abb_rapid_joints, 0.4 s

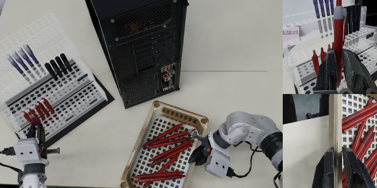R joints -69 -59 76 20 15 -63 63, 213 -76 76, -33 56 -76, 29 83 49, 9. L joints 25 44 31 -25 -45 6 1, 274 342 170, 99 17 -1, 17 -98 -12, 9. Camera 20 3 868, 45 8 -89, 5 -100 -7
T_ROB_R: MoveAbsJ [-69.0,-59.0,75.5,20.0,14.5,-63.3,63.3], vmax, fine, tool0;
T_ROB_R: g_MoveTo 8.6;
T_ROB_L: MoveAbsJ [25.4,43.6,30.9,-25.3,-45.1,6.2,0.8], vmax, fine, tool0;
T_ROB_L: g_MoveTo 9.1;

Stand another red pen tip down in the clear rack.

T_ROB_R: g_MoveTo 0.0;
T_ROB_L: MoveAbsJ [15.5,40.8,32.1,-8.1,-46.4,0.3,-1.3], vmax, fine, tool0;
T_ROB_L: g_MoveTo 0.0;
